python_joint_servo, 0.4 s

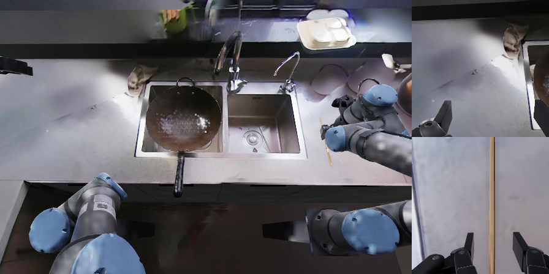R joints -80 -92 -140 -38 90 10, 373 -517 237, 0 1 -100, -1 -100 -1, 44. L joints -46 -53 -110 -84 70 40, 375 503 656, 51 2 -86, -2 -100 -3, 87. Camera 1 3 1085, 40 1 -92, 0 -100 -1
right.servo_j([-1.395, -1.603, -2.438, -0.670, 1.576, 0.166])
right.gripper.move(0.044)
left.servo_j([-0.799, -0.921, -1.912, -1.460, 1.223, 0.704])
left.gripper.move(0.087)

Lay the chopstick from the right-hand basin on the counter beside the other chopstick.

right.servo_j([-1.309, -1.610, -2.389, -0.715, 1.542, 0.199])
right.gripper.move(0.046)
